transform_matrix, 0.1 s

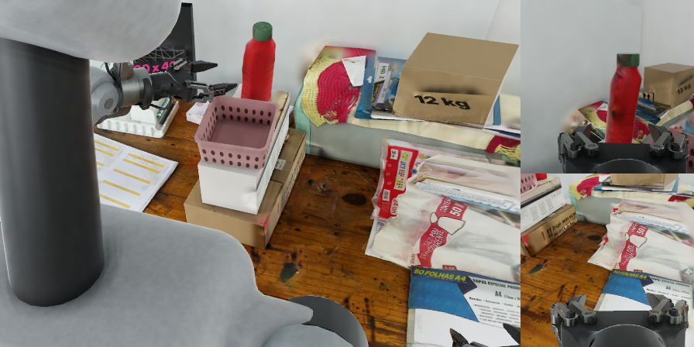R 298 -452 186, 74 31 -60, 38 -92 -1, 89. L 670 101 312, 73 -66 -19, -67 -74 0, 85. Camera -185 -226 969, 66 19 -72, 28 -96 0
right matrix: 0.555 0.381 0.739 0.298 0.223 -0.924 0.309 -0.452 0.801 -0.007 -0.598 0.186; gripper: 0.089
left matrix: 0.145 -0.673 0.725 0.670 -0.125 -0.739 -0.661 0.101 0.981 0.005 -0.192 0.312; gripper: 0.085

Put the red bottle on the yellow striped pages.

left matrix: 0.144 -0.675 0.724 0.685 -0.125 -0.738 -0.663 0.083 0.982 0.005 -0.191 0.308
